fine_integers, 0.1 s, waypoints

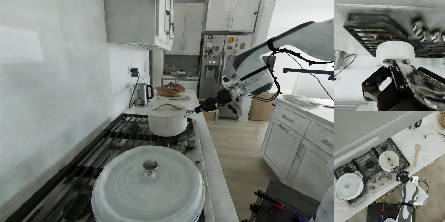R 550 -35 175, 66 51 -56, -60 80 1, 23. Camera 196 586 426, 63 -69 -35, -73 -68 3
55032,-3520,17454,-6906,20729,3823,2296

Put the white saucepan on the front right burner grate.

57649,-7025,20809,-6606,20123,3855,12
